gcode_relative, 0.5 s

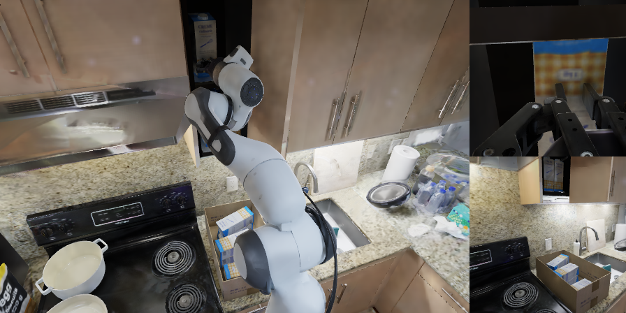R 693 78 948, 98 22 -2, -22 98 2, 26. Camera -253 157 1198, 81 -15 -57, -18 -98 -1

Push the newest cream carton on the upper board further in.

G91 G1 X-0.6 Y0.0 Z0.3 A0.1 B-0.1 C-0.3 S25.6
